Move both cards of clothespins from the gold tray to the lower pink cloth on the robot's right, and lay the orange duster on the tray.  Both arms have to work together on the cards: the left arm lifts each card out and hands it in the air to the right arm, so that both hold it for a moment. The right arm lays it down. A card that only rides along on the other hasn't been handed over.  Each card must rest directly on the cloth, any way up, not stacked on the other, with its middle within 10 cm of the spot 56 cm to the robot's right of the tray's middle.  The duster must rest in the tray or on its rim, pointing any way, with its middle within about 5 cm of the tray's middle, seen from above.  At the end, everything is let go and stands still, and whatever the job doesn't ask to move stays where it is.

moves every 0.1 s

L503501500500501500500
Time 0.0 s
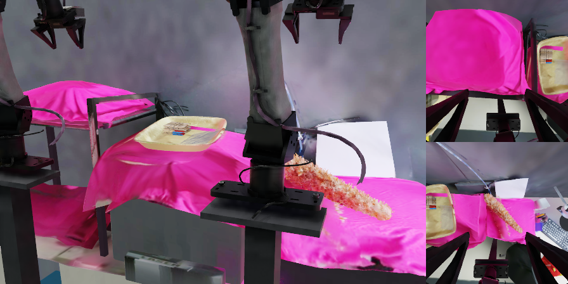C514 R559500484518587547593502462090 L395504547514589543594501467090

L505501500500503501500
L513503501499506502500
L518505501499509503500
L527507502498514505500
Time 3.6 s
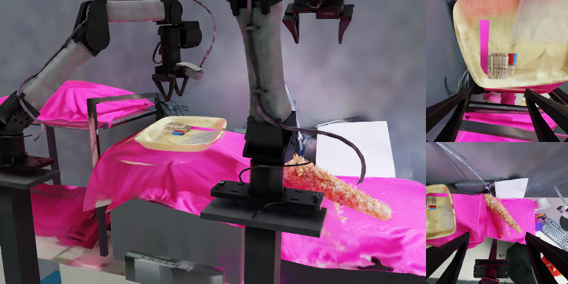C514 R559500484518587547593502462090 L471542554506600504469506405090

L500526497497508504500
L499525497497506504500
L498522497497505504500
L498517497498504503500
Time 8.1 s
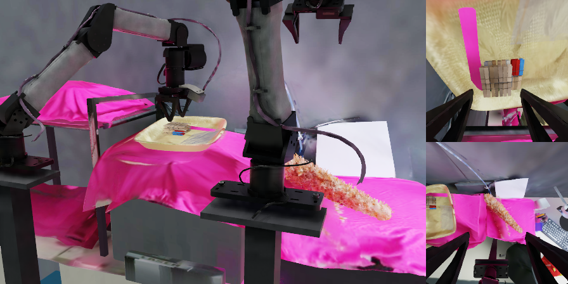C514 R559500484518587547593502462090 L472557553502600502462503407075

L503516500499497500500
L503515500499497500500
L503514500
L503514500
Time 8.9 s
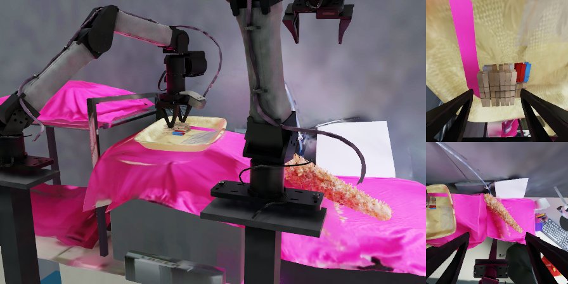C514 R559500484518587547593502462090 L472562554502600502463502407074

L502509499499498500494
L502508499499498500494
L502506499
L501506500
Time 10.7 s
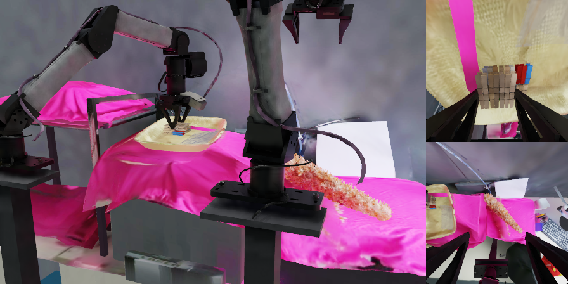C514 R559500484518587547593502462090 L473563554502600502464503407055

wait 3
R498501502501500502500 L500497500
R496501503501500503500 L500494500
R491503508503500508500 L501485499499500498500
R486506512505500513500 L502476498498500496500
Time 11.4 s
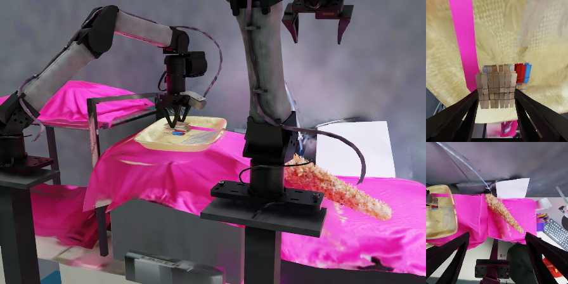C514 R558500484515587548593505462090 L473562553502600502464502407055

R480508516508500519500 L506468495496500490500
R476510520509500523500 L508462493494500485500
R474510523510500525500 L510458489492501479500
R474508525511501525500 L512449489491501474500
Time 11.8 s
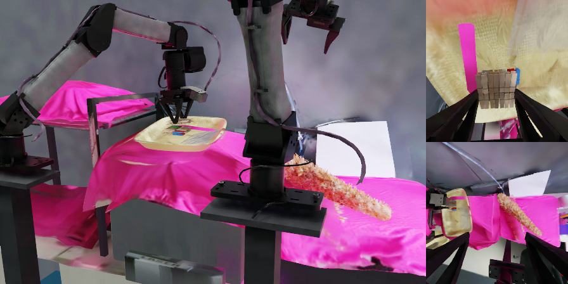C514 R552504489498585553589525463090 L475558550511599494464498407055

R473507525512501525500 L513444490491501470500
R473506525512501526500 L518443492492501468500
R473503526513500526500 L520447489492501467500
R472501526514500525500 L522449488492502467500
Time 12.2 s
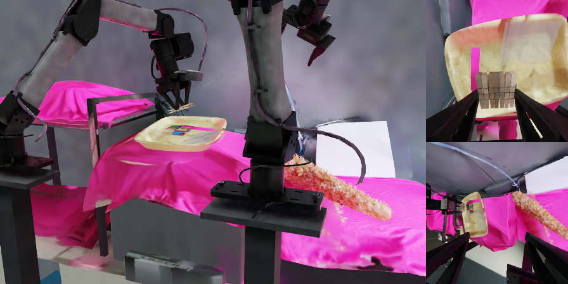C514 R546508494480577560579549464090 L477547547534592483465496406055

R471500526514499525500 L523450485492502467500
R470499526514499525500 L526449486492502466500
R470495526515499525500 L528451484492501465500
R470493525516499524500 L529451483492500465500
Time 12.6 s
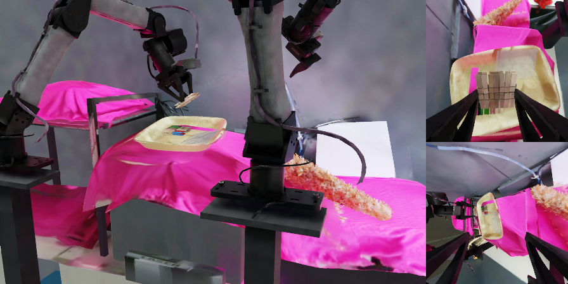C514 R539512501463565567564570467090 L482541541555579474464494407055

R471492525516500524500 L530451482492500465500
R472491525517500524500 L531448484493500464500
R473489525517499524500 L532446483493500463500
R473488525517499524500 L531445483493500463500
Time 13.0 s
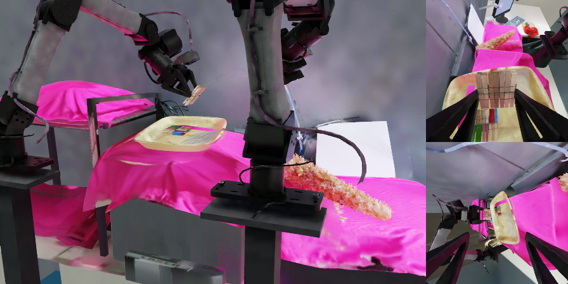C514 R532516506453550572547584472090 L487537537572562468466492406055

R474486525518499523500 L532443482493501463500
R474484525518499523500 L532441482494502462500
R477482523518500521500 L530440483495502463500
R480479522518500519500 L525441486497501466500
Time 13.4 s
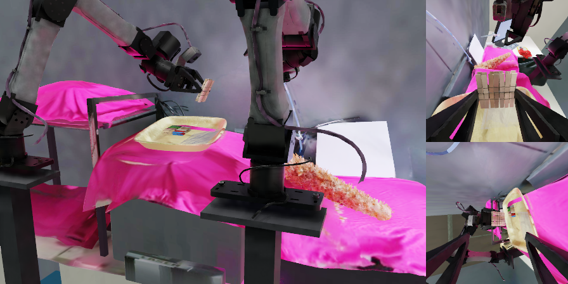C514 R524519513444529577522596481090 L495533530586536464466488407055

R484481519516500516500 L521440489499501469500
R490481514513499511500 L514443494502501474500
R492481511512499508500 L510445495503502477500
R492483509511499507500 L507451495504502479500
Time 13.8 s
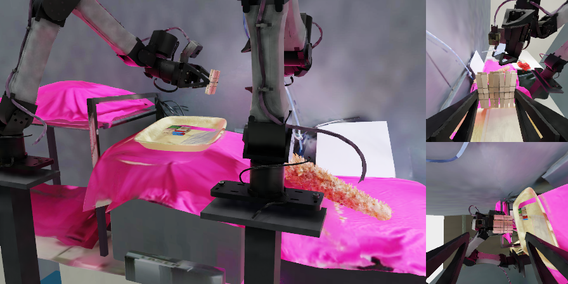C514 R521517517442514580510599489090 L500526528591519464465490407055

R489490506509499507500 L506458492503502481500
R490494506507499507500 L505464491503502483500
R492493505507500506500 L504467492502501484500
R494492506507501505500 L504471494502501485500
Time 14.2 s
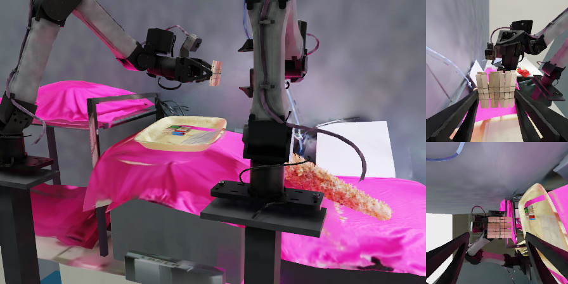C514 R519517518439507579502600493090 L502521526593509463464492407055

R493493505507501505500 L504475495502501486500
R495494504506501503500 L503480496502500489500
R497494502505501501500 L501484497502500492500
R499494501504501500500 L499485499503500493500
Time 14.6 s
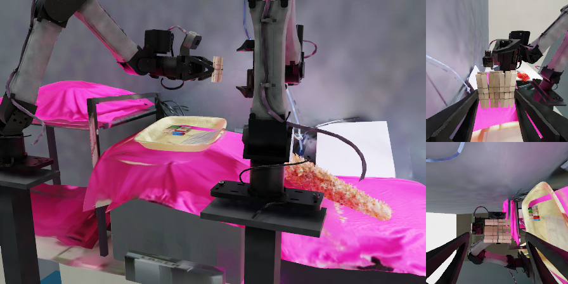C514 R517516520439503579499600495090 L503518524593503462463493407055

R499495500504501500500 L499486501504500494500
R499496500503501500500 L499488501504500495500
R499497500503501499500 L499489501504500495500
L499489501504500495500
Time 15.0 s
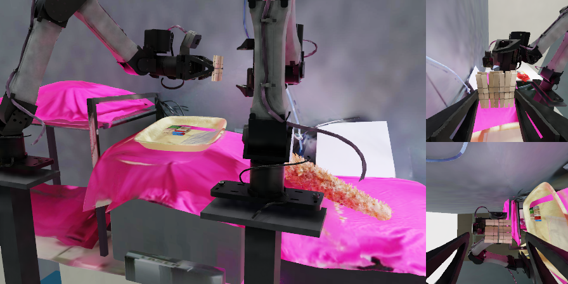C514 R518516520440502580498600496090 L503518524593502462463493407055

L499489501503500495500
L499489501504500495500
R498499500 L499489501504500495500
R498499500 L499489501504500495500
L499489501504500495500
L499489501504500495500
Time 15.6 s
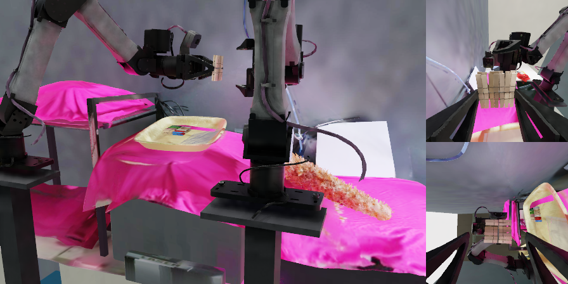C514 R517516520440502580499600497090 L503518524593502462463494407055

L499490501503500495500
L499491500503500496500
L499494500
L499496500
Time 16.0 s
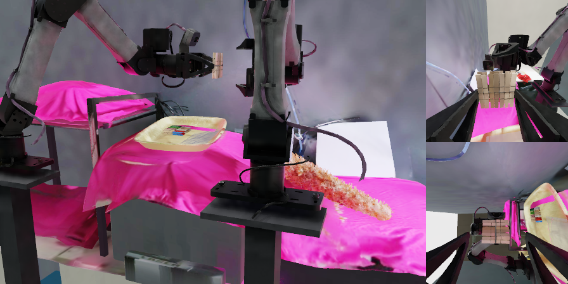C514 R517515520440501580499600498090 L503516524593500462462497407055

L499497500
L500497500
L500497500
L499497500
L499497500
L499497500
L500497500
L500497500
R495500502 L500498500
R490499503 L499497500
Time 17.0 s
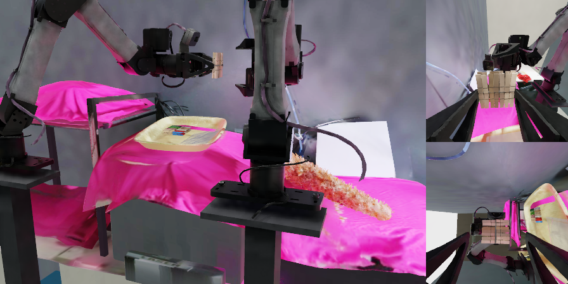C514 R516515520440501580500600499090 L503516524593500462462498407055

R482498507499500501500 L499497500
R479497509 L499498500
R485497509 L500497500
R488497510498502501500 L500498500
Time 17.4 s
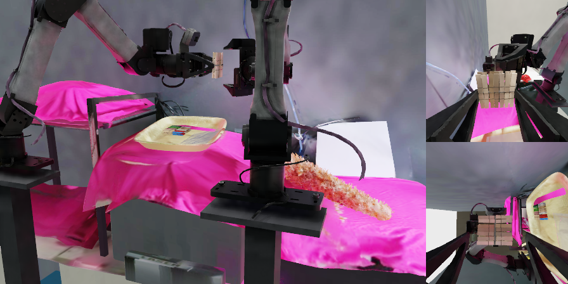C514 R509515521438501579500600498090 L503516524593499462462498407055

R492497511498503501500 L499498500
R490496511498502501500 L499498500
R492496511 L499498500
R494496510 L500498500
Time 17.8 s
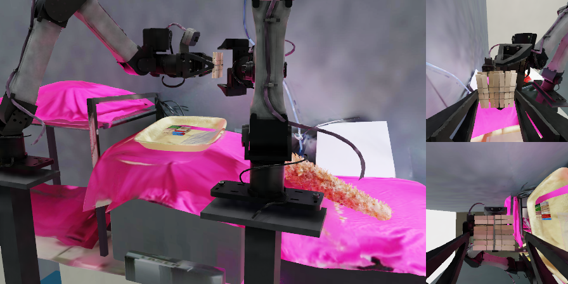C514 R505516522439502579500600498090 L503516524593499462462498407055

R495496510 L500498500
R495496509 L500498500
R495495509 L499498500
R495495509 L499498500
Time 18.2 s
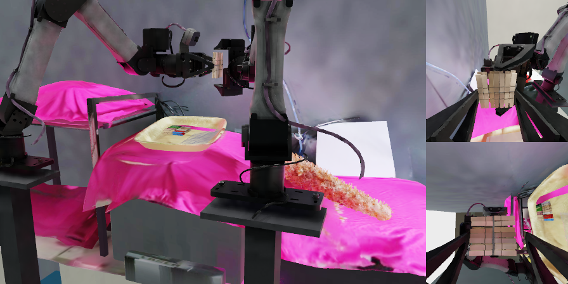C514 R502516524439502579500600497090 L503516524593499462462498407055

R497495508 L500498500
R499496506499501501494 L500498500
R501496505499501501494 L500498500
R501496505499501501488 L500498500
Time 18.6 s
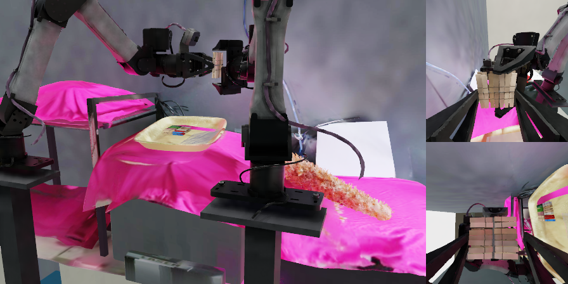C514 R502516524440502580500600497083 L503516524593499462462498407055

R501496504499501501488 L499498500
R501496504499500501488 L499498500
R501496504499500501488
R501497504499500501488 L500498500
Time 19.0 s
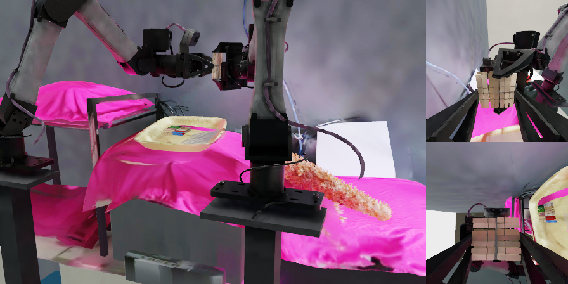C514 R502515525440501580500600498066 L503516524593500462462498407055

R501499503498500501488 L500497500
R501499503498500501488 L500497500
R501499503498500501494 L500497500
R501499503498500501494 L500497500
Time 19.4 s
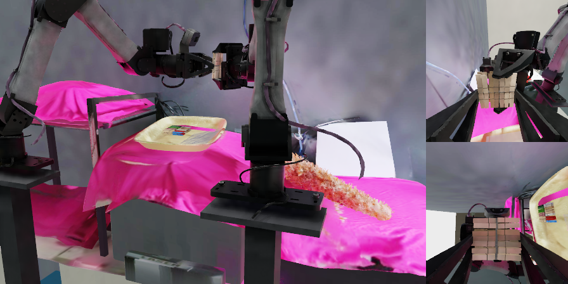C514 R502515525440501580500600498064 L503516524593500462462497407055

R501499503498500501494 L500497500
R501499503498500501504 L500497500
R501499503 L500497501
R501499503 L500497500
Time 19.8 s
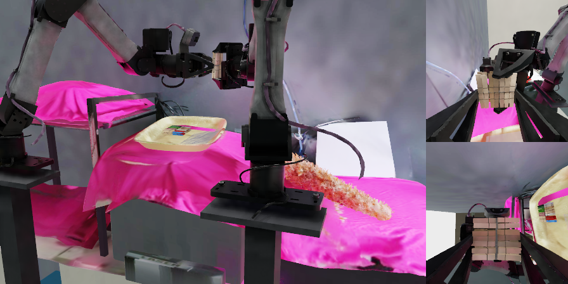C514 R502515525440502580500600498065 L503516524593499462462497407055

R501500502 L500498500
hold
hold
hold
hold
hold
L500498499
L500498499
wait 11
L500498499
hold
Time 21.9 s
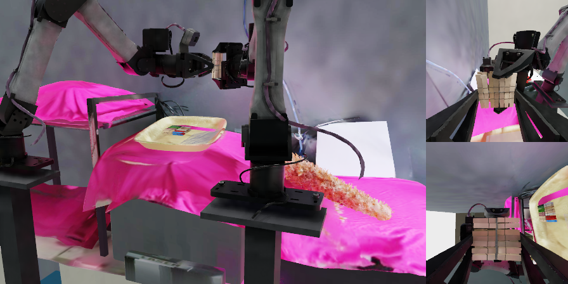C514 R502515525439502580500600497065 L503516525593500463463496407055

L500498499501500500534
L500498500501500500534
L500499500499500501522
R499497499503499498500 L499501503496499502500
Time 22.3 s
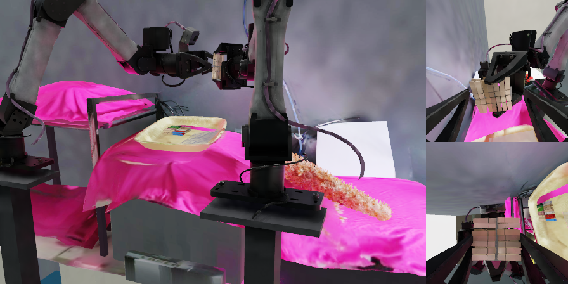C514 R502515526440503580497600494065 L503515523592499462462503408088

R499496499503499498500 L499502504494499503500
R498496499503499498500 L499502504494499503500
R502496497503499498500 L496502505494499503500
R505497496503499498500 L493502507494499503500
R516500490501500496500 L487503510495499505500
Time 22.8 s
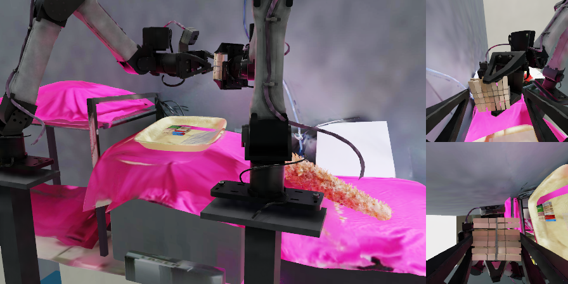C514 R503516526441504581497600493065 L503514523592499461461504408088

R525502485500500494500 L481505512495499507500
R531507477497500491500 L479510515496498511500
R531510471495499489500 L479516516496498514500
R526516470493498488500 L482521514495498517500
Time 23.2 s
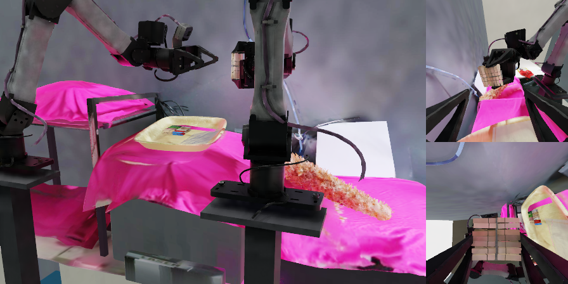C514 R516515523447510584502599490065 L497513526592504462462507408088

R524523469490498487500 L485523512496498519500
R524527469488498487500 L487521513497498520500
R526526469487498486500 L486520513497498521500
R515516476492496489500 L488519511496497517500
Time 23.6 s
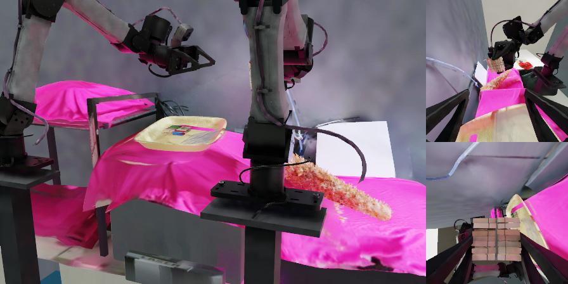C514 R528522516453526584511596476065 L495515529591517462460508408088

R514514477492496488500 L486523510496496519500
R517515475492496488500 L485525510496496520500
R524515472491497487500 L485522513497496521500
R517510477494497489500 L487520512496496518500
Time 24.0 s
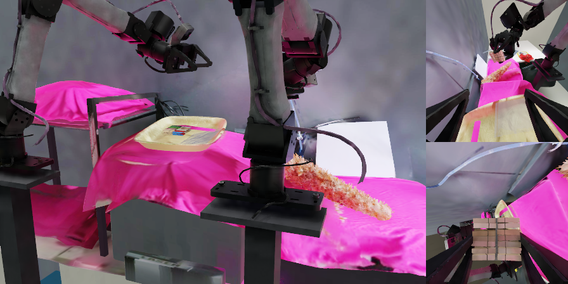C514 R537527510459540582519592465065 L493516531589529464460509409088

R514511476493496489500 L485527512495495519500
R516514475492496489500 L484534511494495522500
R526515473491498487500 L484535513495494524500
R520513480493498489500 L487532512494495520500
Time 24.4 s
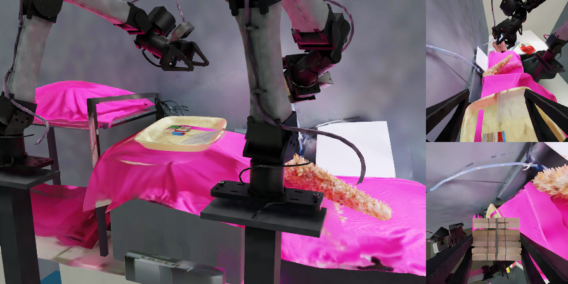C514 R546530504466550579527586457065 L491516533585540467460511409088

R518517479491498490500 L485534512494495521500
R520519477490498489500 L484537512494494522500
R528519475489499488500 L484536514495494524500
R520515480492498490500 L485533511493494520500
